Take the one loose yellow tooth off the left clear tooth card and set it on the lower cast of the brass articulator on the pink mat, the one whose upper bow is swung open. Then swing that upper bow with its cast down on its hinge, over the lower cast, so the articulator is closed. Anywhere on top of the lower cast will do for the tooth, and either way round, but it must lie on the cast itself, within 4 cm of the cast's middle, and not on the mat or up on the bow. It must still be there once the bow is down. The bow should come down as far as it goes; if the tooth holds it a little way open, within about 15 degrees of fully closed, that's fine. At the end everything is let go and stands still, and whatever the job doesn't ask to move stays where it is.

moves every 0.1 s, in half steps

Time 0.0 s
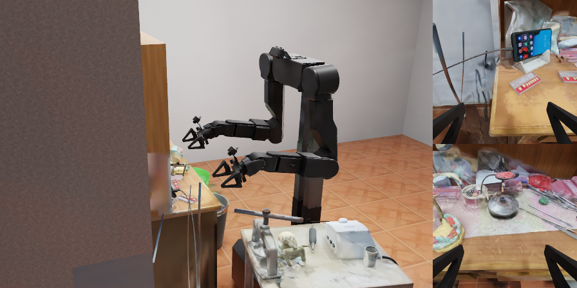C520 R463682748412538471468498595099e572678797 L500680638411535471468499595099e618678667

R503494486504494495460 L504500499
R504482470508488490460 L511498498
R503462450513480488460 L522496497
R497438431517474489461 L533496497
R497426418520468486476 L541490491
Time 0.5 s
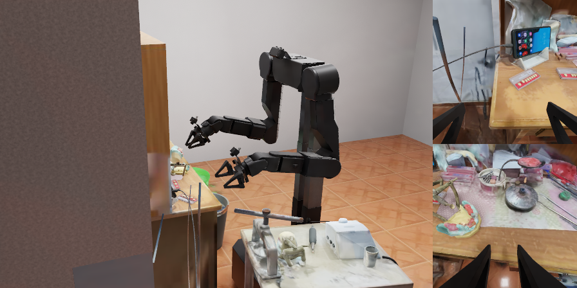C520 R466681738426558466453493588027e563678796 L503681639411535471468497595099e621678668

R502428410524464481493 L544486488
R500426404522464480500 L543484486
R502428403522464480500 L541486487
R503434401521464478500 L529486489
R506446398523462472500 L522486491
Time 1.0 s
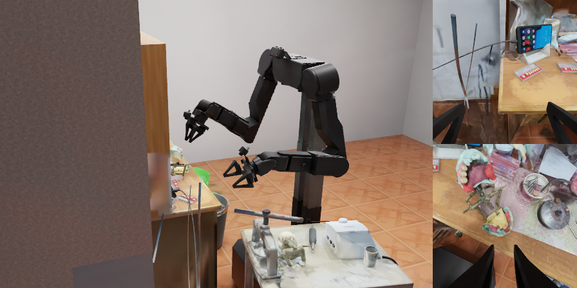C520 R469666715457581460426494567024e532668787 L511680638411536471468498595099e628676668

R509452391523462472500e247304555 L513488492
R494464432545460482500e263268535 L509492493
R489480435543464479500e338300466 L507494492
R496488414533466480500 L507494492
R511516389506482489500 L506494494
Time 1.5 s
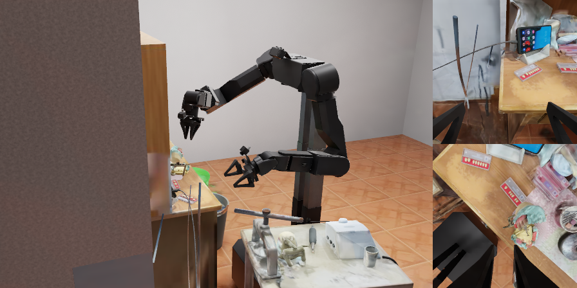C520 R470657692487595470408499540024e491629783 L512679637411535471468498595099e629676668

R511528366485496505500e490484401 L506494494
R524544364479498505500e505502406 L504494495
R521552374482498509500 L503496497
R515550374480500510500
R521560374479498505500
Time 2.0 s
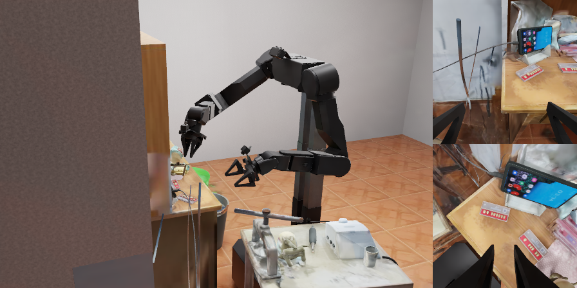C520 R472666659478584450408499539024e493630761 L512679637411535470468499595099e630676667

R524588390484498503500
R520598407486502504500
R512602447
R511602476
R503576492
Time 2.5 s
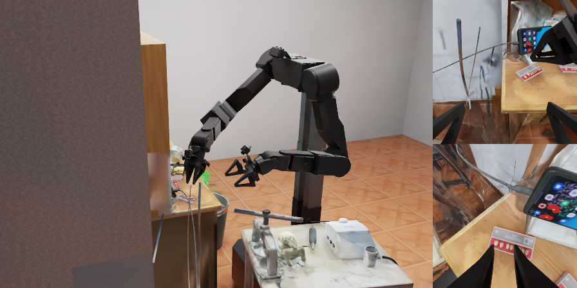C520 R474687643476578443408500539024e501637747 L512678637411535470468499595099e630676667

R505554498
R512524491
R517510489
R515500486
R515498486
R515498486
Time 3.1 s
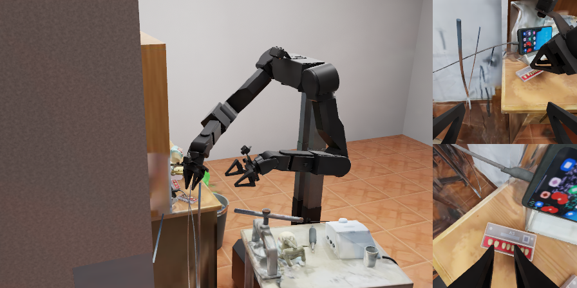C520 R473692644476579444408500540024e502638746 L512678637411535470468499595099e630676667

R515498486
R512500489
R506500496
hold
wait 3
R499514496
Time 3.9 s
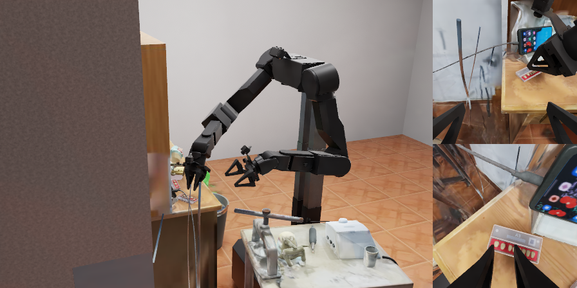C520 R475692642476579443408500539024e503638744 L512678637411535470468499595099e630676667

R500526489
R501534492
R501532496
R499528502
R497524503
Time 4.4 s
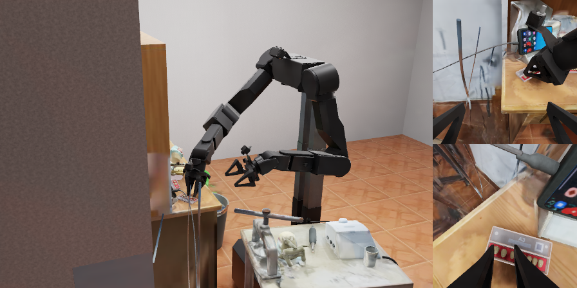C520 R475699641476579443408500539024e505639741 L512678637411535470468499595099e630676667

R500516500
R501510498
R503504499
R502504501
R502504501
R502504501
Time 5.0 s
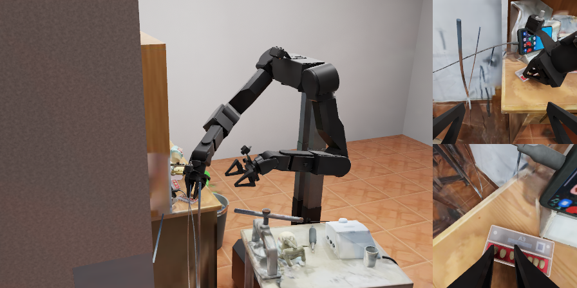C520 R475700641476579443408500539024e505639740 L512678637411535470468499595099e630676667

R502504501501500498482
R502504501501498498482
R501504503501500498494
R499504504
R499504502
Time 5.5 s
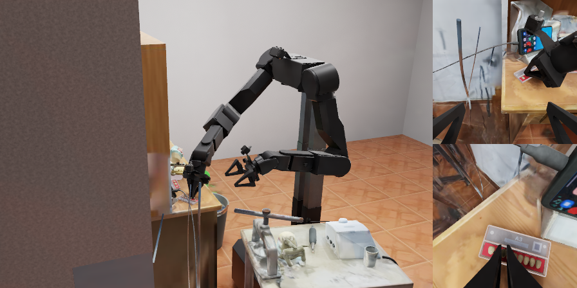C520 R475700641477579443408500538006e505639740 L512678637411535470468499595099e630676667

R499504502
R499504504502500501507
R499504504
R499504502
R499504502
R499504504
R499504504
R499504504
R499504504
R499480504
R501456504
R502416501
R492382504492498504500
R483354517490498505500
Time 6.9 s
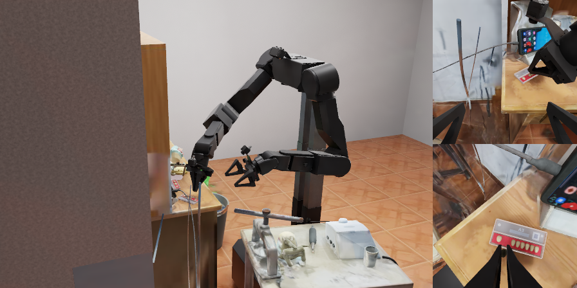C520 R478691644478583448408500539006e503638745 L512678637411535470468499595099e630676667

R474332527488500504500
R464350561489504502500
R459378592491508501500
R453408617496512499500
R452418623496512499500
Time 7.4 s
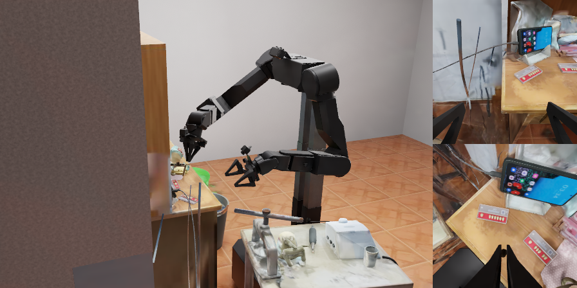C520 R470667664477584451411503546006e494634765 L512678637411535470468499595099e630676667

R459422621496512499500
R460426626496512499500e490488613
R463444629492522499500e503500618
R469460636486534497500
R487498633487540493500
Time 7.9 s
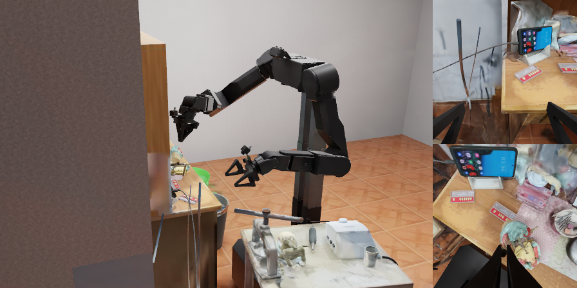C520 R461659696471585455425509566006e494635790 L512678637411535470468499595099e630676667

R490512626486544493500
R493546587491528495500
R486570559498514495500
R486580529500508494500
R478578520502510494500
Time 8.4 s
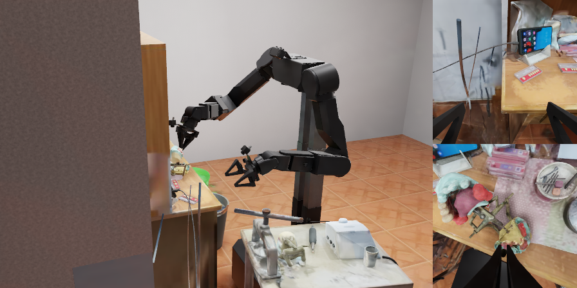C520 R461675711469585457439517577006e503643802 L512678637411535470468499595099e630676667

R483554513501506498500
R491534501
R498508493
R498494493
R497484490
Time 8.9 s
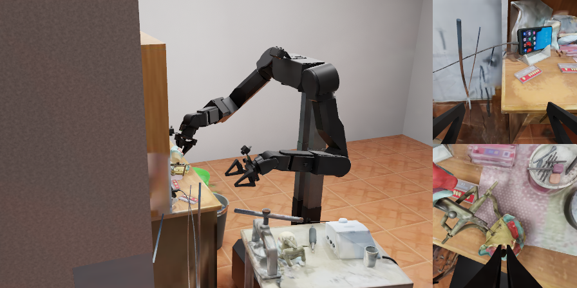C520 R459686714469587460442516580006e506646803 L512678637411535470468499595099e630676667

R497482490
R496482492
R496482492
R496484492
R498488493
R499492496
R499492496
R499492497
R498494499
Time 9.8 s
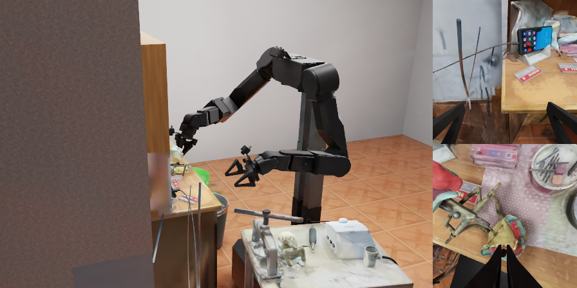C520 R459685713469586459441516579006e506646803 L512678637411535470468499595099e630676667

R498496499
R498496499
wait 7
R496514494
R491528488500498500500
R494540492
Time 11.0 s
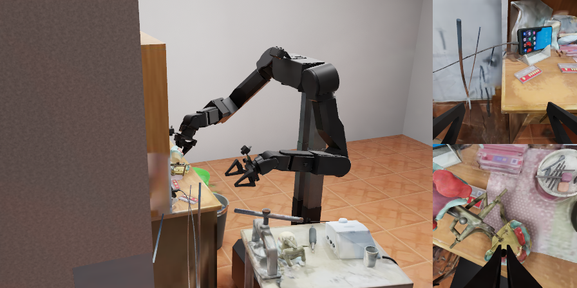C520 R458686711469585457439517578006e506647801 L512678637411535470468499595099e630676667

R494548504506502496500
R499548510506502496500
R502546507
R506540506
R512538508
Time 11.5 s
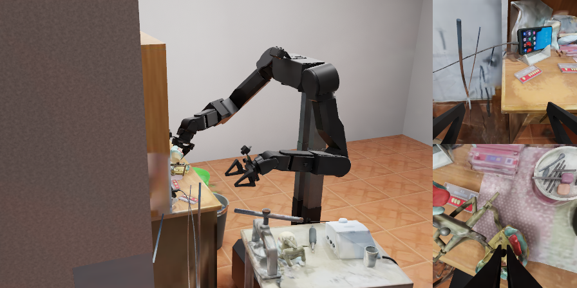C520 R455690710468584457440517578006e506647800 L512678637411535470468499595099e630676667

R512534508
R513530507
R511526506503500497514
R511526504503500497505
R513526507
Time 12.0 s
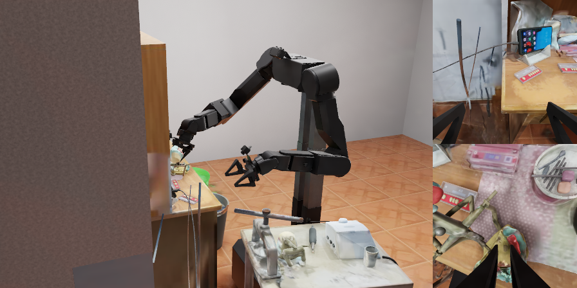C520 R456691711468585457440517578013e506648800 L512678637411535470468499595099e630676667

R513526507
R511520506
R503510503
hold
hold
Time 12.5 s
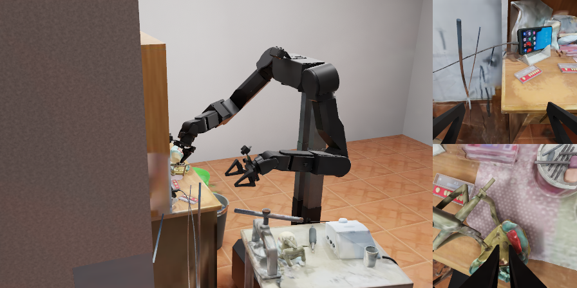C520 R457694711469586459441517579011e507648800 L512678637411535470468499595099e630676667

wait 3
R503482503
R504462506
R506432506499496502500
R503410510498492506500
R492394510500474513500
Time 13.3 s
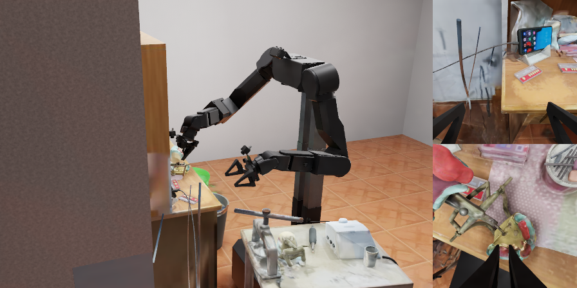C520 R462685711474587458436517575011e505645801 L512678637411535470468499595099e630676667

R495396507504458514500
R487406502514458509540
R487422493523460502540
R478430479526462499540
R471440475529466495540
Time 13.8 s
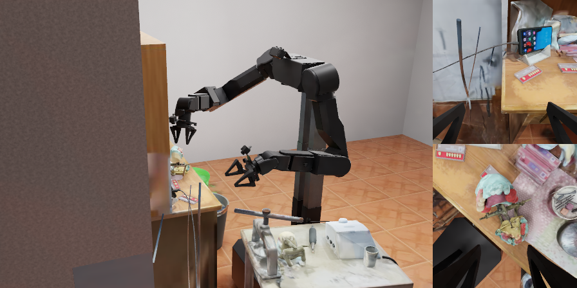C520 R462666708491594466411508545065e493628798 L512678637411535470468499595099e630676667

R477456456531466496530
R477470450533468497513e448398407
R479486452537474496500e457396398
R466490463543478504500
R475500462532484501500
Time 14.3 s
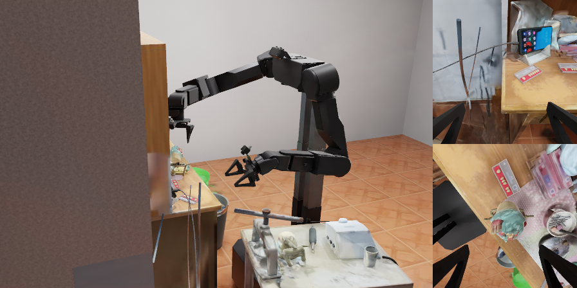C520 R459661696501600495402502518086e483608775 L512678637411535470468499595099e630676667

R482506466528486499500
R479502482521492501500e500436428
R474494489516498503500
R481492500509500503500
R489496500
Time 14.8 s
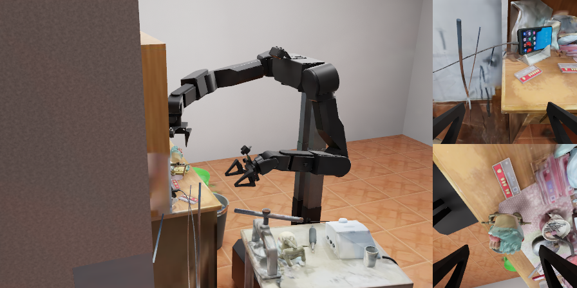C520 R457663691501600509401500511086e483599759 L512678637411535470468499595099e630676667

R495494502
R495492502
R497492501
R496492501
R497492501
R497492501
R497496501
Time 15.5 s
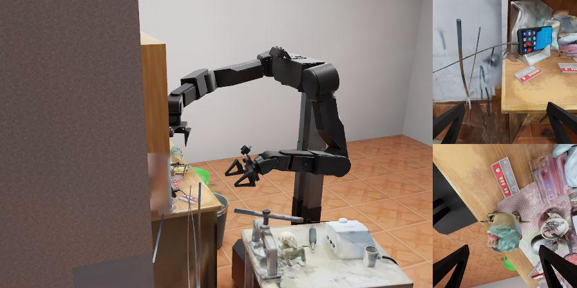C520 R457662691501600509401500512086e483598759 L512678637411535470468499595099e630676667

hold
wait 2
R501516503500500500495
R501530504500500500495
R503548510500498500495
R504562514503500499495e503502492
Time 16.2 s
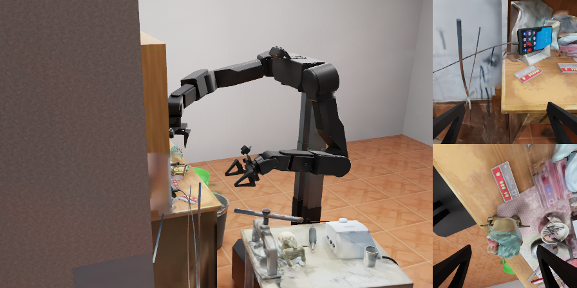C520 R457666690501600506401500510078e483599759 L512678637411535470468499595099e630676667

R505566517505500498495e503498486
R495550521508500501495
R492524506
R498520499
R503516497e502492488
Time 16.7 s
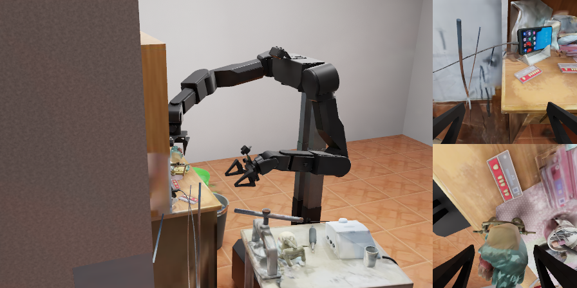C520 R457674693502600508401501511072e484599757 L512678637411535470468499595099e630676667

R505514498e502490488
R503506499
R498494493
R499496491
R501500492497500501495
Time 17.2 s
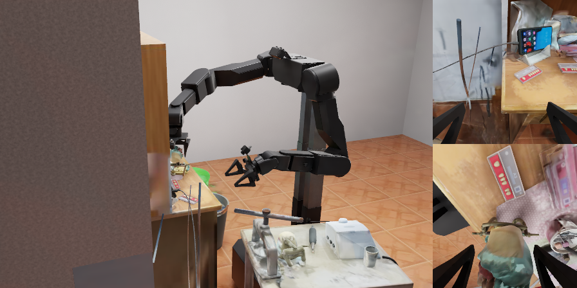C520 R457676693502600509401501511071e484598756 L512678637411535470468499595099e630676667

R502500494497500501495
R503502499500500500495
R502502501500500500495
R501500498500500500495
R503502499500498500495
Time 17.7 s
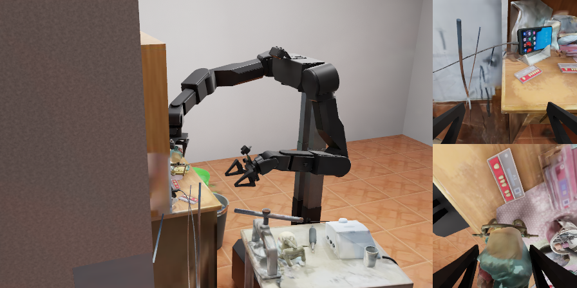C520 R457676693502600509401501511061e484598756 L512678637411535470468499595099e630676667

R503502499500500500495
R502502501500500500495
R500500500500500500495
R500500500500500500495
R500500500500500500508
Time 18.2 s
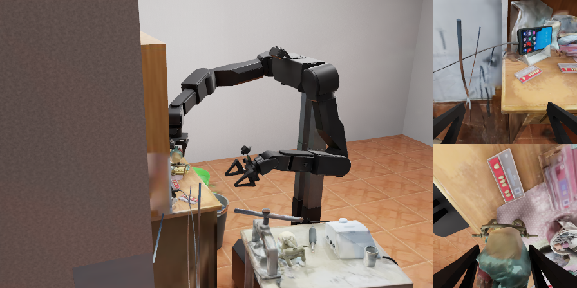C520 R457676693502600509401501511060e484598756 L512678637411535470468499595099e630676667

hold
hold
hold
R499500502494500500500
R500498506487500502500
R502496513476500502500
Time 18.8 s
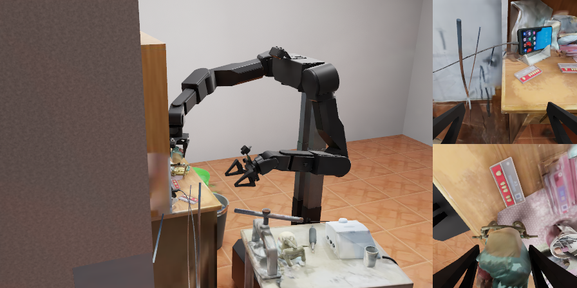C520 R458676691500600502400500510060e484598759 L512678637411535470468499595099e630676667

R499494527468500501500e485494584
R496494535461502501500e488502602
R499496538461502503500
R503500539459502502500
R506502538455500501500
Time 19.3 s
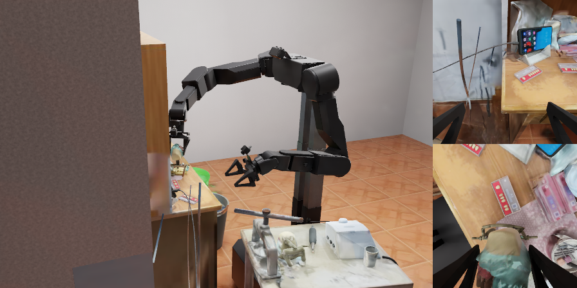C520 R457675695496593465401499510060e482601781 L512678637411535470468499595099e630676667

R506504538453500502500
R505506540453502502500
R506510538453502501500
R504514537453502501500
R504518537460504501500
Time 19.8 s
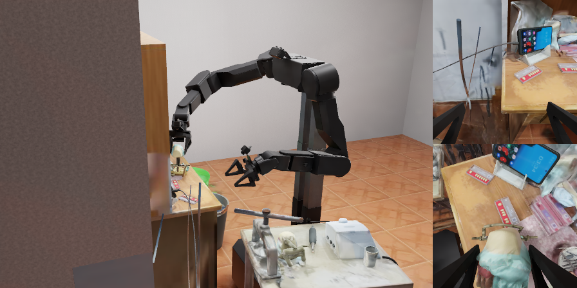C520 R458675700493568427400499510060e487610800 L512678637411535470468499595099e630676667

R504524537466504501500e529548555
R504528537477502500500e526540541
R499534540486504497500
R492536540
R491544544503506497500
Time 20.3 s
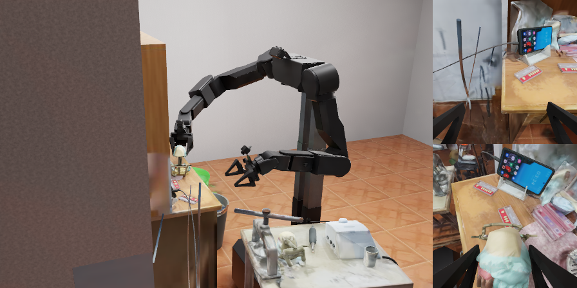C520 R460678703493552415400499508060e490617806 L512678637411535470468499595099e630676667

R492548542506506496500
R494548540507506498500
R494544536507504498500
R495540532505504498500
R494536530505504498500
